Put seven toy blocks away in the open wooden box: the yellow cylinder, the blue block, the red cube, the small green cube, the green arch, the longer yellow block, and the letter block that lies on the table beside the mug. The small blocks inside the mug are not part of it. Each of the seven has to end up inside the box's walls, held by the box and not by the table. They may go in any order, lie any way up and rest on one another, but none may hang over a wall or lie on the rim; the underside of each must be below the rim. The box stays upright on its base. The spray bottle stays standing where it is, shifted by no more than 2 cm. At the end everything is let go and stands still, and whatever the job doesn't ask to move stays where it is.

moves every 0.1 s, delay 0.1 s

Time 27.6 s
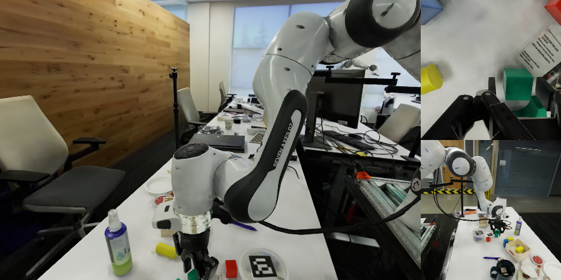C518 R493626342500600500571500430051e573479366

R499498500500501500460
R500498500500501500460
R500499500500501500460
R501499500500501500470
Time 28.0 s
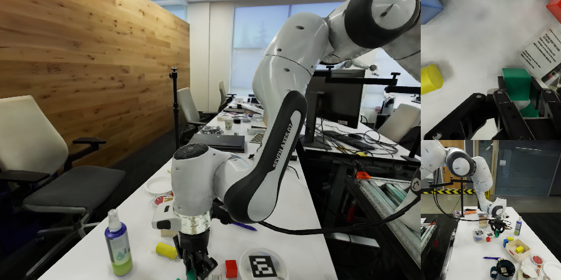C518 R493626342500600500571500430030e573479366

R501499500500501500470
R501499500500501500470
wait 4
R505486501
R509472501
R515455505
R522440509500503500490
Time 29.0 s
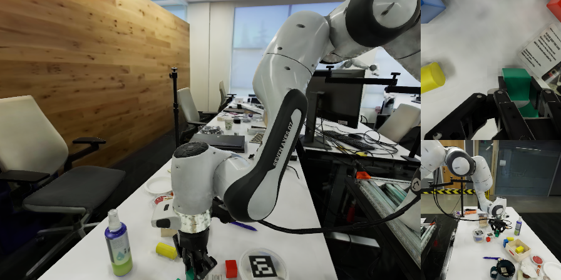C518 R492624342499600500572501430029e574477366

R522430527499510499490
R521425544499516498490
R511437564499522497490
R502450575499527496490
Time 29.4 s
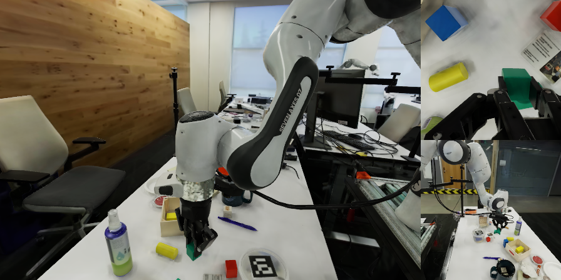C518 R492607351497600501565503424029e581466369

R497470579498530496490
R493485580497531497490
R491496577497530497490
R490501574497530498490
